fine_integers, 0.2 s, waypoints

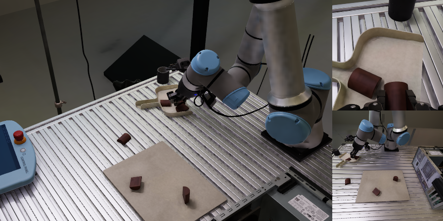R 194 -364 27, -12 -54 -83, -98 22 0, 25. Camera 931 535 891, -47 -63 -62, -80 60 0
19363,-36413,2705,16487,-20604,5055,2483

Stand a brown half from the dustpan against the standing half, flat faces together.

20899,-35318,5886,18048,-20658,4500,38
